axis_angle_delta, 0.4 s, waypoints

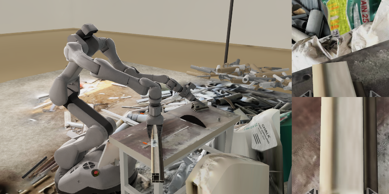R 585 -247 52, -6 19 -98, 95 32 0, 47. L 772 431 48, 66 48 -58, 59 -81 1, 57. Camera 1022 -1606 833, -32 88 -34, 94 34 0

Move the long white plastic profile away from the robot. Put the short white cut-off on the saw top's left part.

right position: -0.2 -0.1 -0.3; rotation: 0.84 -0.01 0.54 0.6; gripper: 0.4
left position: 0.0 0.1 -0.1; rotation: 0.94 0.06 -0.34 0.6; gripper: 1.7
